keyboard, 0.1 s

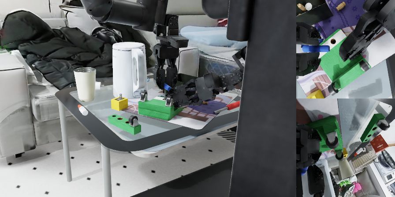R 80 339 951, -88 39 28, -21 -84 51, 0. L 69 309 1031, 0 100 0, -92 0 -39, 17. Camera 387, 0 33 94, 100 0 0

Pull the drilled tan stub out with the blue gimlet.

L> e11 x17
